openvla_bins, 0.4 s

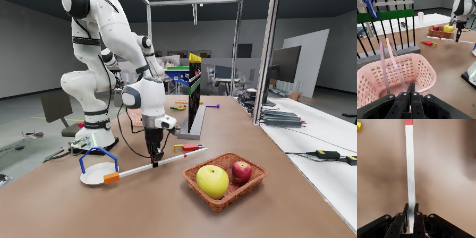R -103 189 707, -4 95 32, 52 29 -80, 12. L -419 -228 1272, 72 63 -30, -56 27 -79, 0. Camera 454, 0 -95 -32

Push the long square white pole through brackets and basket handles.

128 129 128 128 128 128 1 128 128 128 128 128 128 0
